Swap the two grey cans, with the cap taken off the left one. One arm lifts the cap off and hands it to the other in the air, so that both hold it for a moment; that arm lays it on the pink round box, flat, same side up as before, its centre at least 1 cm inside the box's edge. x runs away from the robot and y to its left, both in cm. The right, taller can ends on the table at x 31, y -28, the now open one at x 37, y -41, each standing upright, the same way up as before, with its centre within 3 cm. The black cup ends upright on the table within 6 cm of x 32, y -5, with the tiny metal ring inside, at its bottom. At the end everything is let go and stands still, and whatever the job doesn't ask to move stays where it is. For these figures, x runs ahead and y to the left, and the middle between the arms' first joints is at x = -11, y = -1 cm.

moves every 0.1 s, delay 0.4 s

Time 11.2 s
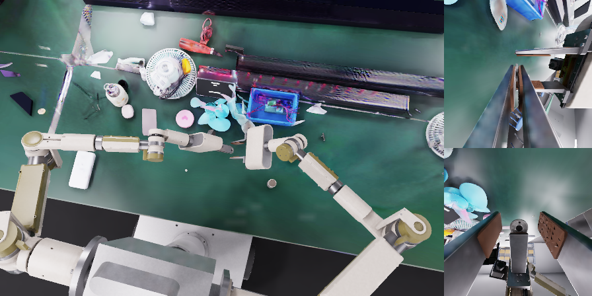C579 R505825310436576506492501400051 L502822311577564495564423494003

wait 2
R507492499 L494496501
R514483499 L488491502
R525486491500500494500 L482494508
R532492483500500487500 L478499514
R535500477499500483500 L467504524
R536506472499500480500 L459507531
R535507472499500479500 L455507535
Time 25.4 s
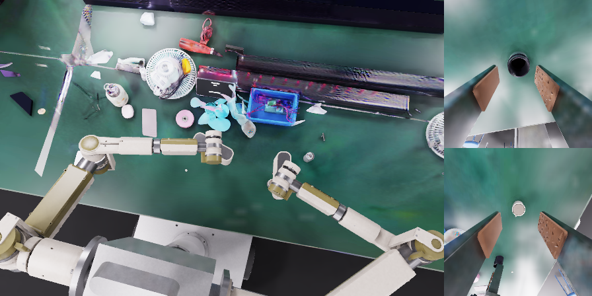C579 R544826282499600497492497400051 L484843305497600493587499450050

L470516488
L487525496
L496520498
L499512498
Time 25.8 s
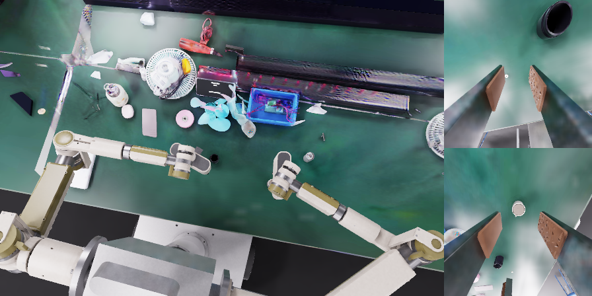C579 R544826282499600497492497400051 L465842298500600500587500450033

L500506499
L500501500
hold
hold
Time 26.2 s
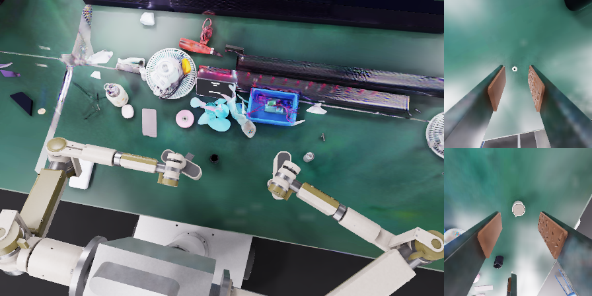C579 R544826282499600497492497400051 L459849296501600500587500450031

L498505500500500500495
L496511500500500500495
L497509500500500500494
L499505500500500500495
L500504500500500500495
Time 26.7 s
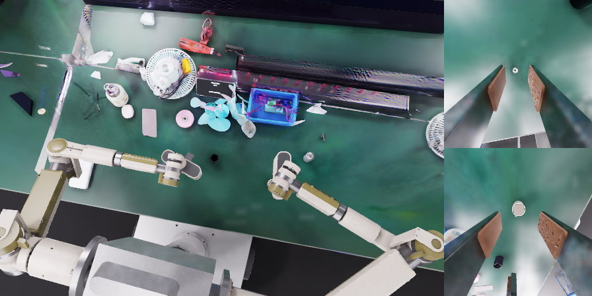C579 R544826282499600497492497400051 L459851296501600500587500450030

L500504500
L500502500500500500494
L500501500500500500494
L500500500500500500494
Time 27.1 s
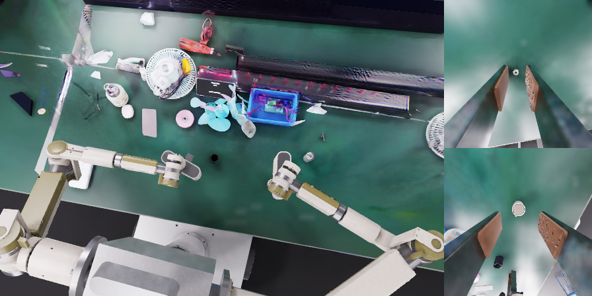C579 R544826282499600497492497400051 L458854296501600500587500450022

L500500500500500500494
L500500501500500500495
L500500500500500500495
L500500500500500500495
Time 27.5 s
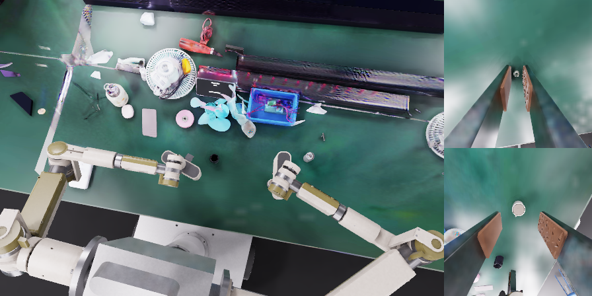C579 R544826282499600497492497400051 L458855296501600500587500450014

L500500500500500500495
L500500500500500500495
L500500500500500500495
L500500500500500500507
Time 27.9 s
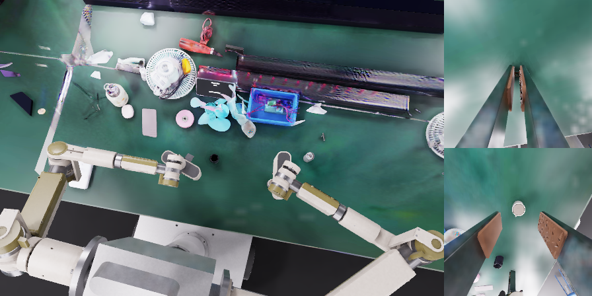C579 R544826282499600497492497400051 L458855296501600500587500450007

hold
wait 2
L499488500
L500476500
L512471506
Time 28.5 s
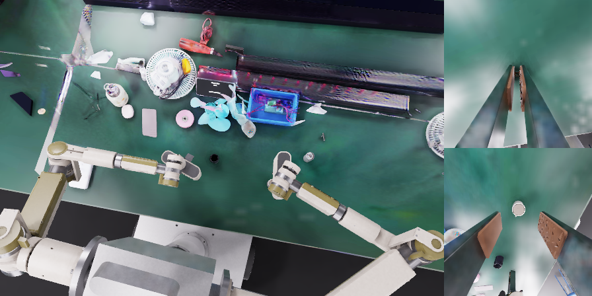C579 R544826282499600497492497400051 L458855296501600500587500450007

L523469510
L538481515
L550495519
L550499517
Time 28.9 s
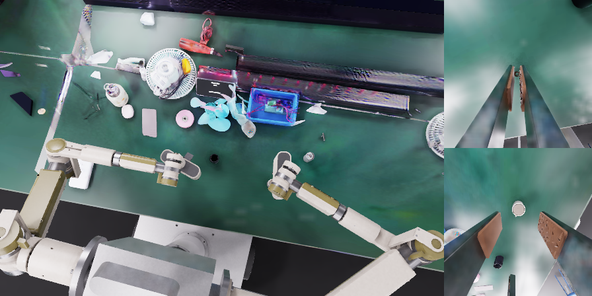C579 R544826282499600497492497400051 L459849296500600500587500450007

L546499515
L531503510
L518507505
L508508502
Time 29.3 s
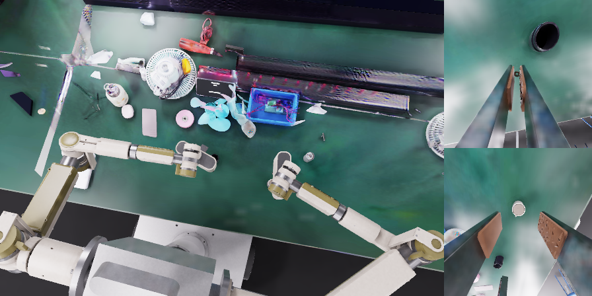C579 R544826282499600497492497400051 L475842303500600500587500450007

L502506500
L500503500
hold
hold
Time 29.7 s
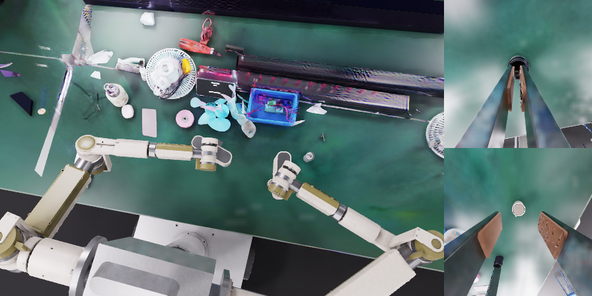C579 R544826282499600497492497400051 L486844307501600501587500450007

hold
L500500500500500500514
L500500500500500500511
hold
hold
